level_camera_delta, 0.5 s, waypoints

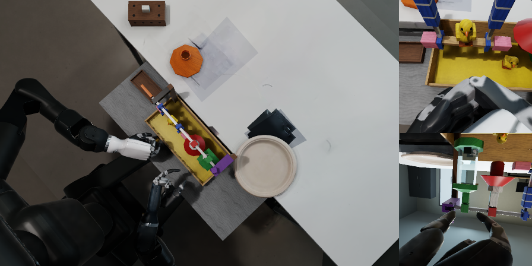R -57 979 -41, 84 17 51, -53 7 85, 32, tips -13 84 178, -16 135 188, -23 87 125, -40 84 125, -57 84 116. L -156 1063 82, 46 78 44, 70 -1 -71, 37, tips 21 93 170, 22 153 175, 26 104 118, 46 107 114, 62 108 107. Camera 1102, 0 100 10, 100 0 0

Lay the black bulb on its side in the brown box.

R500500500500500500503t500500500i500499500 L474565477473505528511t500498500i500502500
